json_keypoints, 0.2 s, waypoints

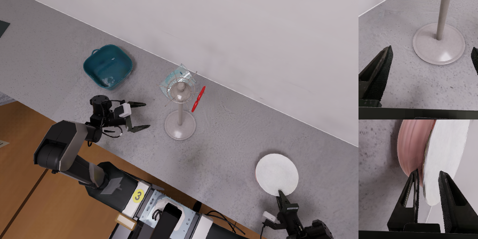R 283 -366 88, 73 43 -53, 47 25 85, 21. L 311 265 161, 62 -71 -33, -75 -66 -1, 88. Camera 128 7 990, 27 14 -95, 46 -89 0
{"right": {"points": [196.2, -418.4, 152.3, 273.8, -371.5, 71.0, 293.1, -361.1, 105.9]}, "left": {"points": [235.9, 349.7, 200.8, 270.2, 229.4, 159.9, 351.4, 300.6, 161.4]}}

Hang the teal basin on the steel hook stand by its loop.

{"right": {"points": [192.7, -421.0, 156.6, 270.0, -375.0, 74.4, 289.9, -364.0, 110.2]}, "left": {"points": [238.6, 360.9, 199.6, 273.9, 240.7, 159.2, 354.3, 313.2, 158.7]}}
